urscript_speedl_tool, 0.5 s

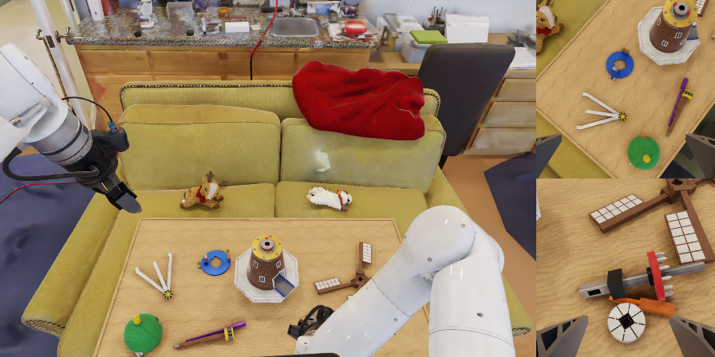R 149 890 397, 21 77 61, 95 -1 -33, 61. L -279 514 503, 27 94 22, 64 0 -77, 87. Camera 979, 1 68 74, 100 -2 0

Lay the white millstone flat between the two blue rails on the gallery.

speedl(in_tool([-0.017, 0.001, 0.009, -0.02, 0.00, 0.04]), a=5) # right
rq_move(77) # right
speedl(in_tool([0.000, 0.000, 0.000, 0.00, 0.00, 0.00]), a=5) # left
rq_move(2) # left
